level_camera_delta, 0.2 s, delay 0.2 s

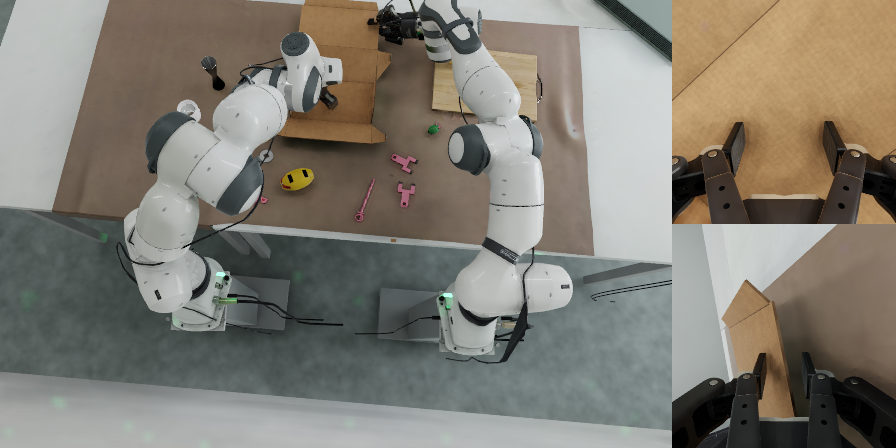R 132 1133 969, -82 46 35, 41 89 -20, 35. L -29 1171 726, 17 97 17, 70 0 -71, 65. Camera 1182, 1 97 26, 100 -1 0

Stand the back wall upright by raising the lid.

R498503501498501496499 L498502496499500501501
